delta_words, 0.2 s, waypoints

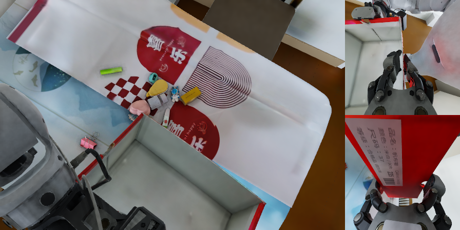R 77 409 -139, -76 3 65, 25 -91 34, 119. L -54 332 -144, 56 45 -69, -57 -40 -72, 4. Camera 754, 0 97 22, 100 0 0

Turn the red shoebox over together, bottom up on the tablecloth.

R left 13 up 13 away 1 tipnear 7 ccw 2 tipleft 5 close 7 L left 6 up 23 away 6 tipnear 7 ccw 2 tipleft 5 close 4
